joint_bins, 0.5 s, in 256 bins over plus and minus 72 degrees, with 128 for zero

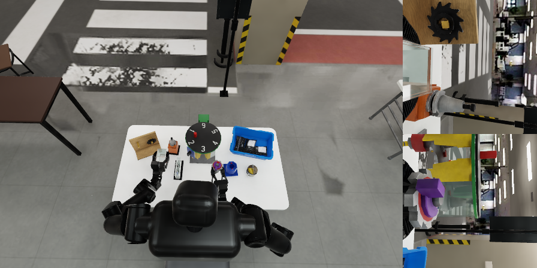R joints 10 -41 48 -116 -15 -14 -45, 388 -115 232, 99 15 -1, 15 -99 0, 32. L joints -11 44 -52 -84 44 -24 31, 529 258 122, 98 -3 -18, -3 -100 1, 62. Camera -106 -16 1473, 51 0 -86, 2 -100 1

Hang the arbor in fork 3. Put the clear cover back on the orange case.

119 124 133 138 122 121 162 48 128 128 128 128 128 128 128 149
